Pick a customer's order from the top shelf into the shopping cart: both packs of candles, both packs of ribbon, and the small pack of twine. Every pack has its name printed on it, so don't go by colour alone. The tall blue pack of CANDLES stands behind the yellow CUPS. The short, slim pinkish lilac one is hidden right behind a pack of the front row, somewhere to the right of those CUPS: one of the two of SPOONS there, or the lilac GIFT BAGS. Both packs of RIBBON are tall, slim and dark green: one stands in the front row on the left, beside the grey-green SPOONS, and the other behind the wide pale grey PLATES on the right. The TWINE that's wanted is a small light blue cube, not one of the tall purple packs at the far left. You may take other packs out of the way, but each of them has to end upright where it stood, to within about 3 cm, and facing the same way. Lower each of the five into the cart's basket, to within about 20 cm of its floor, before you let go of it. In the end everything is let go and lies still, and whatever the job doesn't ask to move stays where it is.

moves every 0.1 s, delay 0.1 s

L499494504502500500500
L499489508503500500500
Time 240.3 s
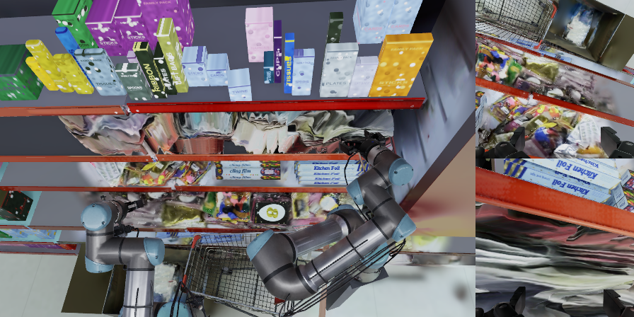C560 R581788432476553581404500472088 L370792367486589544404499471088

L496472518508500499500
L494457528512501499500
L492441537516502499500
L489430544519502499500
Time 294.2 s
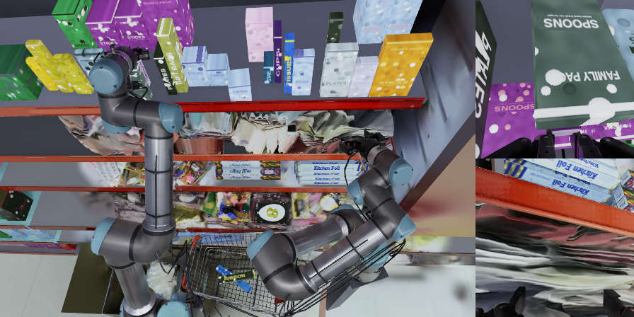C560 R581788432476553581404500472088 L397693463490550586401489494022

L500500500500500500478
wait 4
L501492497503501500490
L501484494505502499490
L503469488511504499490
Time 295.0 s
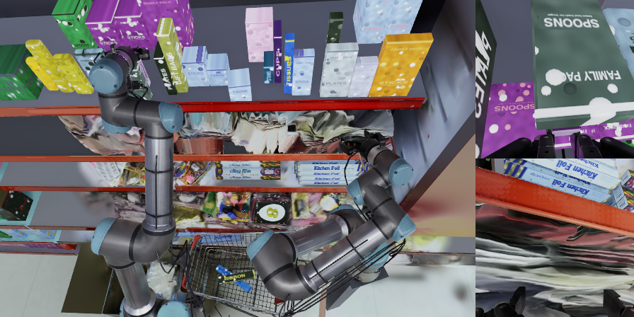C560 R581788432476553581404500472088 L397693463490550586401489494022

L504455482515506498490
L505442475521508497490
L506432469525509497490
L508427461528510497490
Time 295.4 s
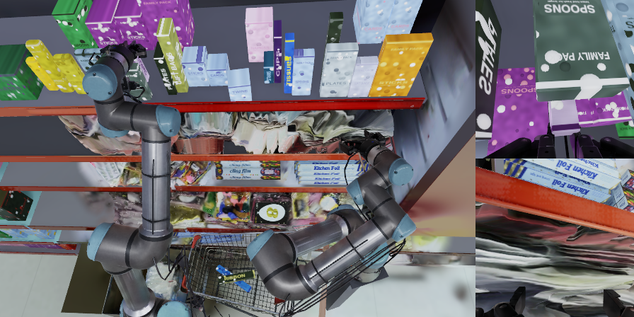C560 R581788432476553581404500472088 L398684460494540592400491498022

L508424455530510497490
L508427446530511497490
L505445455523508498490
L505447449522509498490
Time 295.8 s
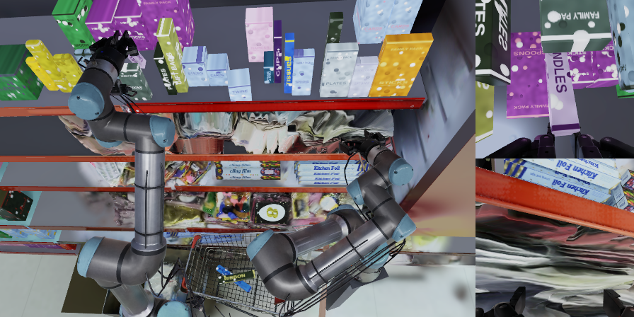C560 R581788432476553581404500472088 L400667450503517598400494504021

L504449443519510498490
L504446435518512498490
L504444428515514497490
L503456443510511498490
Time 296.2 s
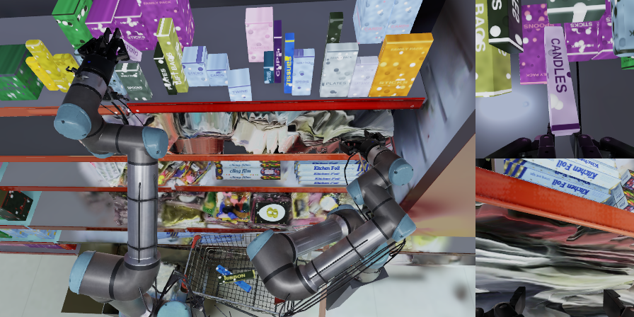C560 R581788432476553581404500472088 L401654437512501599401495512021

L504456441508512498490
L503468457505509498490
L502478469503506499490
L501486481502504499490
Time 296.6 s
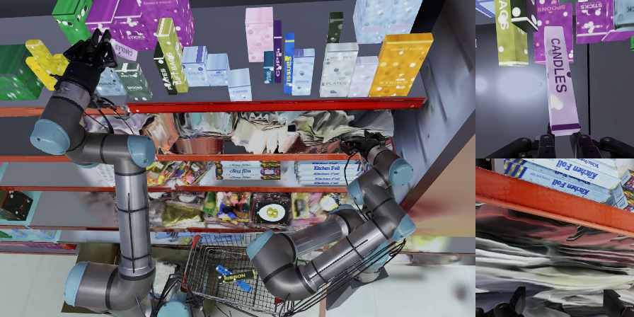C560 R581788432476553581404500472088 L402644424521493598402496521021

L500493489
L500496494
L500497496
L500498497
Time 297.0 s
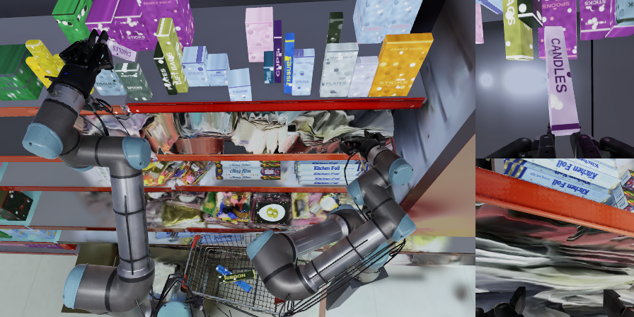C560 R581788432476553581404500472088 L402642421523492597403497523021

L500498498
hold
hold
hold
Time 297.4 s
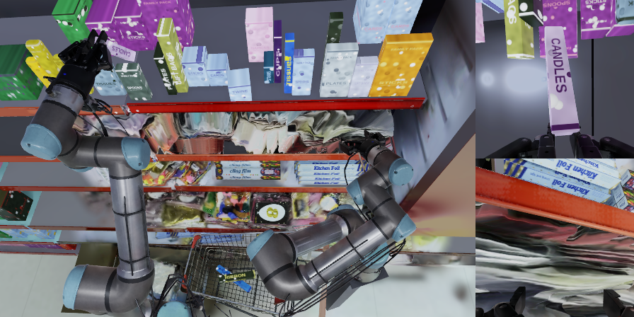C560 R581788432476553581404500472088 L402642420524491597403497523021

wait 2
L501503501
L503509501498500501490
L507519499497502502490
L511532498494503504490
L516546495492504505490
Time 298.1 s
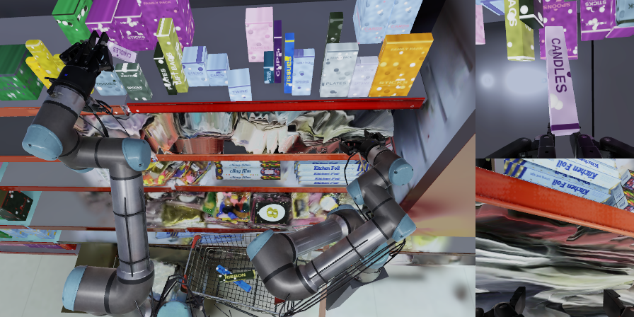C560 R581788432476553581404500472088 L402643420524493597403496524021

L521561492490506506490
L525576487488507507490
L527591482486508508490
L529605477485509509490
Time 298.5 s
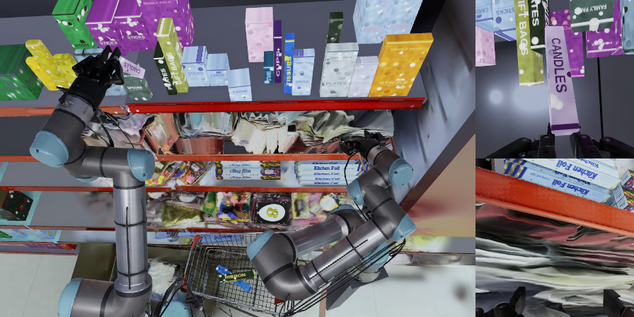C560 R581788432476553581404500472088 L406656418528501596404494528021

L530618471484510510490
L531630466483511510490
L524604472487509508490
L523611467487510508490
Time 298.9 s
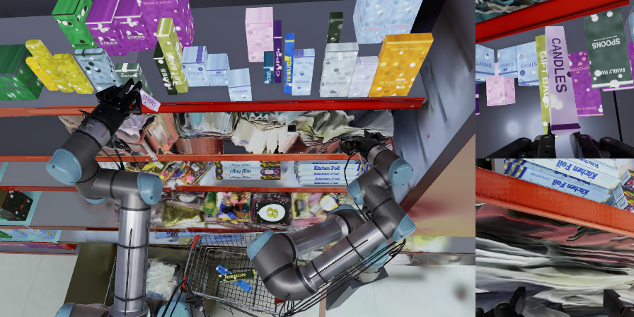C560 R581788432476553581404500472088 L413683412534516593407490536021

L522619463486510508490
L517595470489508506490
L518608464488509507490
L517616459488509507490
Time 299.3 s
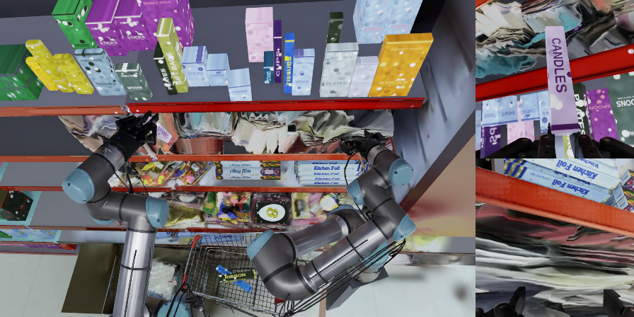C560 R581788432476553581404500472088 L418709404540528587411488544021

L518629453487510508490
L514604462489508506490
L513606460489509506490
L511604460490508506490
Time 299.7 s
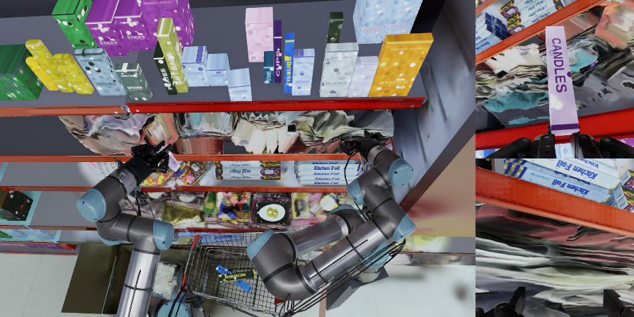C560 R581788432476553581404500472088 L422736394544539581415488552021

L510604460490509505490
L509599461491508505490
L508585466492507504490
L506564474494505503490
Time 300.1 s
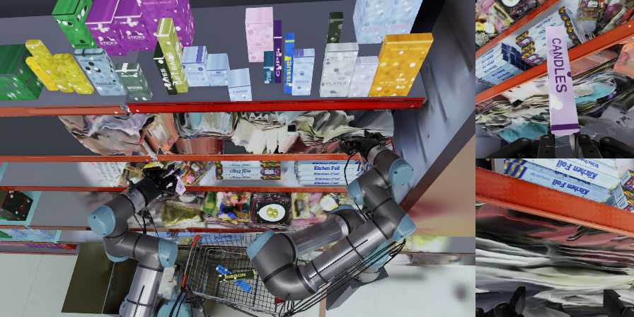C560 R581788432476553581404500472088 L424760385547547575419488558021

L504542483496503502490
L502525490498502501490
L501513495
L501507497
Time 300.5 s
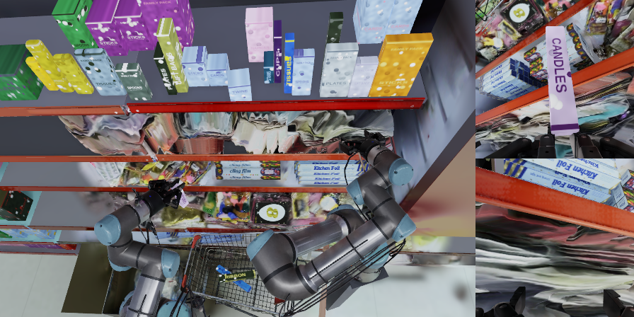C560 R581788432476553581404500472088 L425772380548551571422489561021

L501503499
L501502499
hold
L502504502
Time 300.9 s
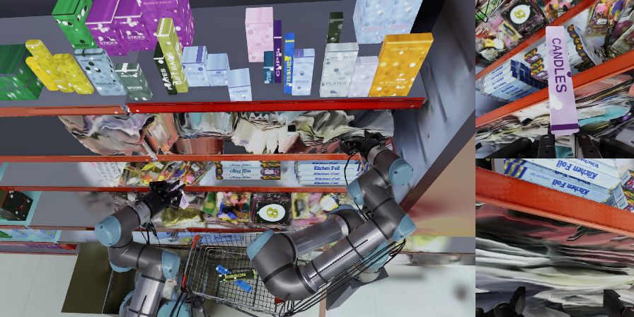C560 R581788432476553581404500472088 L425773380549551571422489561021

L504513509498501501490
L508527520496503503490
L514547532493504505490
L519569543491506507490
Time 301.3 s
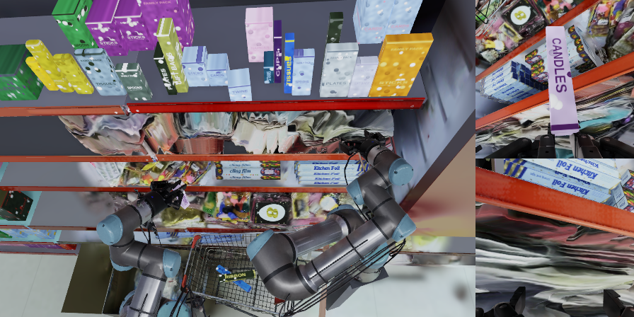C560 R581788432476553581404500472088 L426776381549552570423489562021

L524592550488508509490
L527614553486510510490
L522594541489508508490
L523609538487509509490
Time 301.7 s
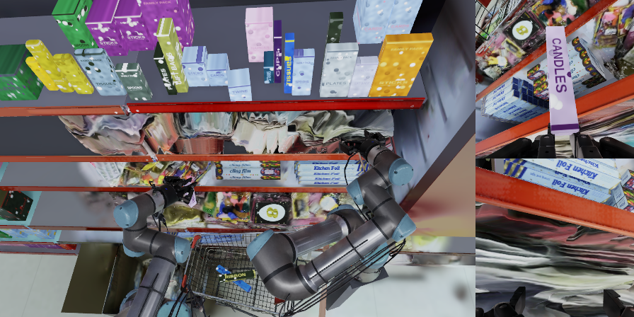C560 R581788432476553581404500472088 L431795393549561562427490568021

L523625532486510509490
L518603524488508508490
L519623518486510509490
L518639509484512510490
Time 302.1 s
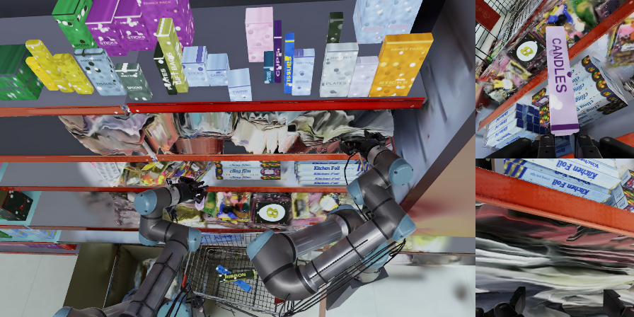C560 R581788432476553581404500472088 L437822401548571551433492574021

L514614504487510508490
L513631494485512508490
L511643481484513508490
L508616482487511507490
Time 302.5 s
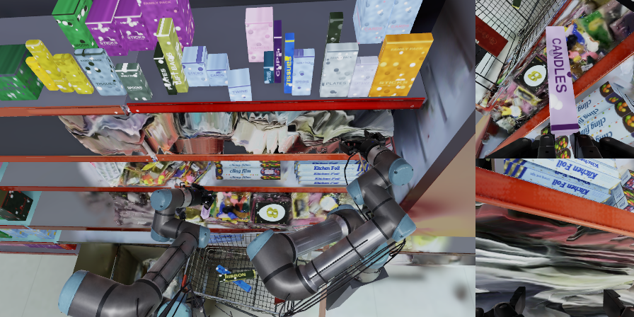C560 R581788432476553581404500472088 L441852402547580538441496580021

L505628469485512507490
L501633455484513508490
L500605461487511506490
L497612449485512506490
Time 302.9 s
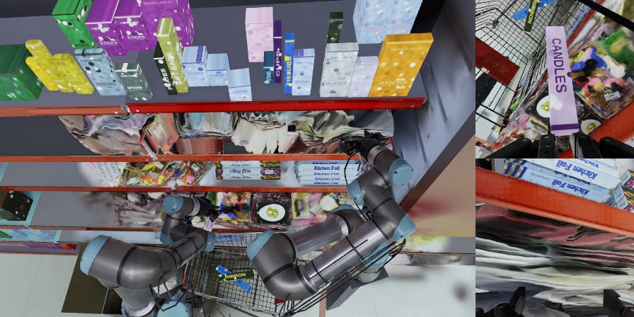C560 R581788432476553581404500472088 L442883396545586523449503586021

L493611438484513506490
L494587448487510505490
L491588439486511505490
L488584433486511505490
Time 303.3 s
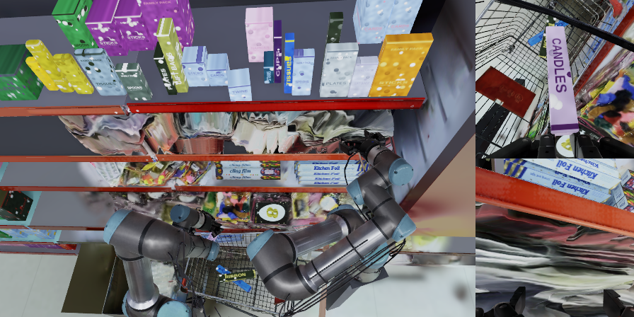C560 R581788432476553581404500472088 L441908383542591508458511590021

L485583427486511505490
L484576425486511504490
L484565430487510503490
L486551440489508503490
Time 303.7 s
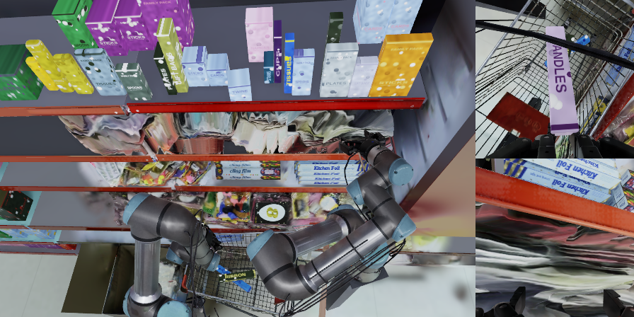C560 R581788432476553581404500472088 L438928367538592494465520592021

L489536455492506502490
L493523471495504501490
L496513483497502501490
L498507492
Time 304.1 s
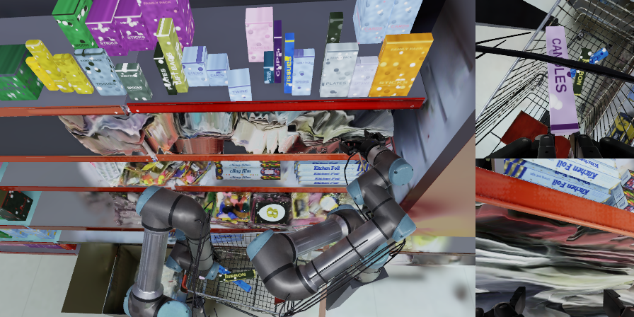C560 R581788432476553581404500472088 L435937355536592486470526592021

L499504496
L499502498
L499502499
hold
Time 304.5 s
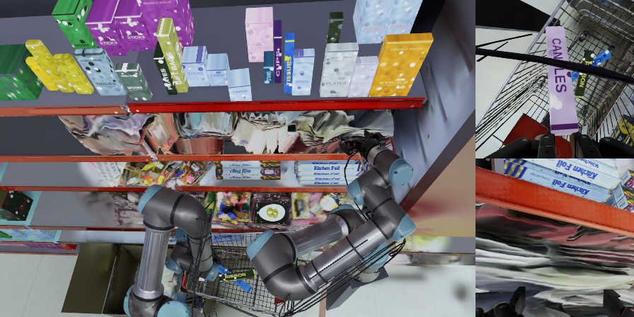C560 R581788432476553581404500472088 L434939353535592484471527592021

L501507503500501501490
L505522509500505503490
L512547518501512505490
L518576525501519509490
L524606528501526512490
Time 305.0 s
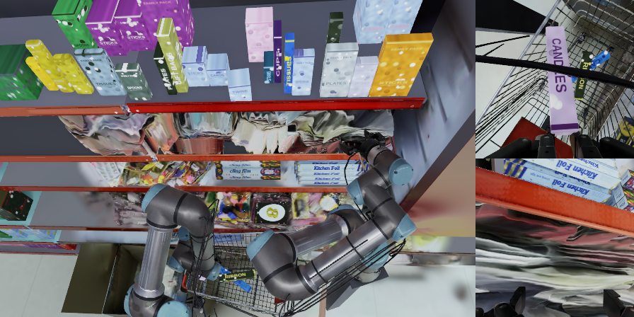C560 R581788432476553581404500472088 L435944355533593483474526593021

L527632526502532514490
L522609519501526511490
L520621512501529512490
L517628504501531513490
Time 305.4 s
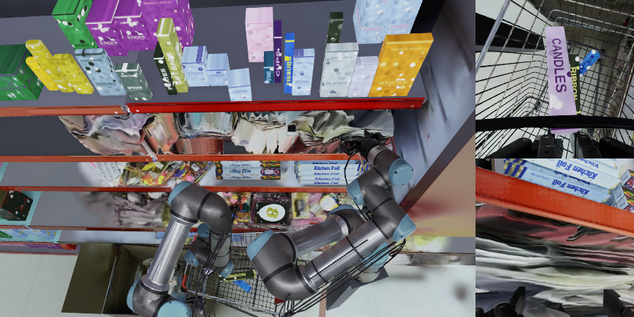C560 R581788432476553581404500472088 L441970361519596478493523597021

L512602501501525510490
L509609495501526511490
L504606490501526510490
L501601487501524510490
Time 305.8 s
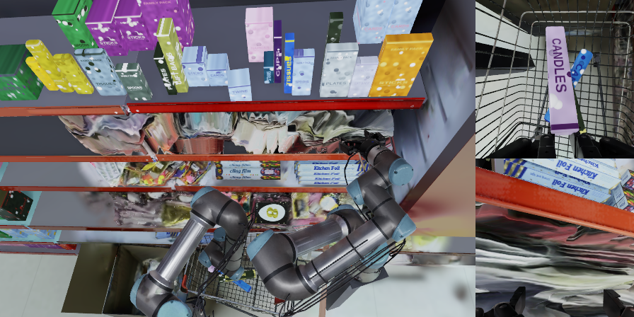C560 R581788432476553581404500472088 L444997361505597477513523597021

L499583487501520508490
L498557490500514506490
L498534494500509503490
L499518497500505502490
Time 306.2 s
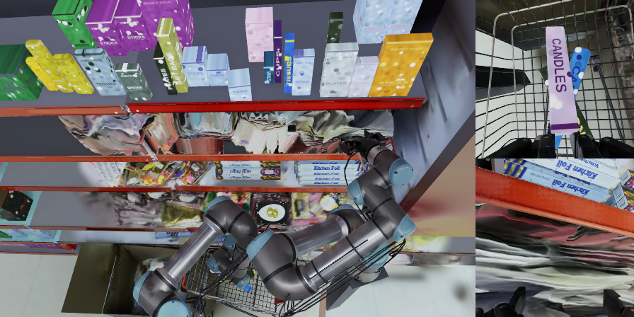C560 R581788432476553581404500472088 L444999359494597477527523593021

L500508499
L500504500
hold
hold
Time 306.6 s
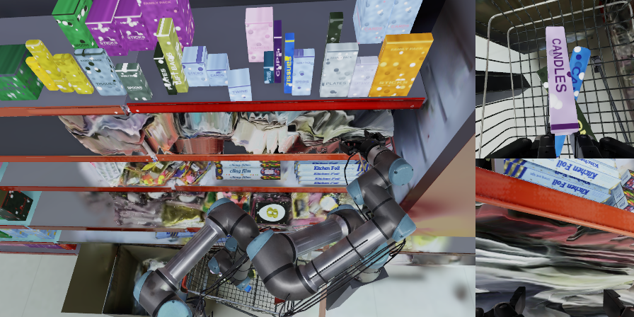C560 R581788432476553581404500472088 L444999358492597478530524592021

hold
hold
hold
R497497497498500500500 L497494501500497500540
R495495494496500500500 L494489501500495500540
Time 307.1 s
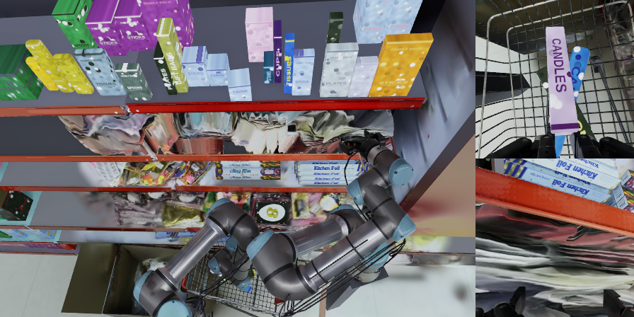C560 R581788432476553581404500472088 L444999358492597478530524592021

R492492491493499500500 L491484501500493501540
R491490489492499500500 L490480503500492501540
R490489488491499500500 L489479503500491501539
R490489487491499500500 L488478503499491501522
